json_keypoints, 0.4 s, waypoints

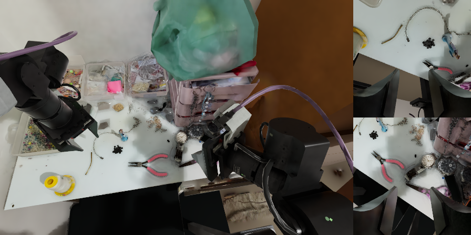R 241 -145 155, 69 50 -52, 53 -84 -11, 51. L 319 146 114, 8 -1 -100, 62 -78 6, 45. Camera 122 -27 564, 46 -14 -88, -16 -98 8
{"right": {"points": [158.0, -205.0, 218.2, 222.0, -115.1, 159.3, 259.2, -174.7, 151.3]}, "left": {"points": [308.8, 147.8, 233.4, 338.7, 121.1, 115.8, 298.7, 171.6, 111.9]}}

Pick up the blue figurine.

{"right": {"points": [165.7, -169.5, 152.5, 211.7, -57.9, 119.9, 265.5, -102.8, 117.6]}, "left": {"points": [359.0, 103.5, 218.0, 377.0, 72.1, 99.2, 324.3, 107.7, 98.9]}}
